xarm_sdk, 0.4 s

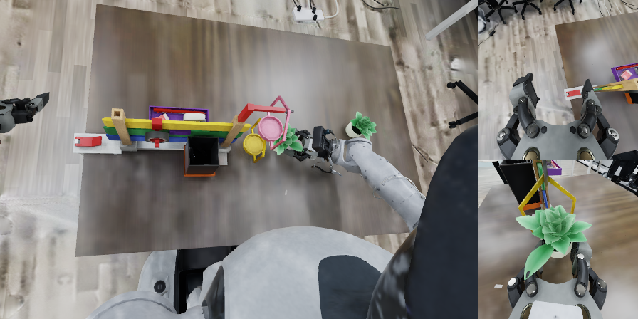R 402 -169 81, 26 93 -26, 96 -27 0, 53. L 435 489 269, 81 -16 -56, -19 -98 0, 86. Camera 141 208 875, 24 -26 -94, -6 -96 26
right.set_servo_cartesian([402.1, -168.9, 81.2, 179.4, -74.8, 75.1])
right.set_gripper_position(372)
left.set_servo_cartesian([434.6, 489.2, 269.5, 179.6, -55.8, -10.5])
left.set_gripper_position(605)

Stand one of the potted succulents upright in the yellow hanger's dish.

right.set_servo_cartesian([402.0, -151.6, 81.8, 179.6, -74.7, 75.4])
right.set_gripper_position(94)
left.set_servo_cartesian([434.6, 489.1, 269.3, 179.7, -55.8, -10.5])
left.set_gripper_position(603)
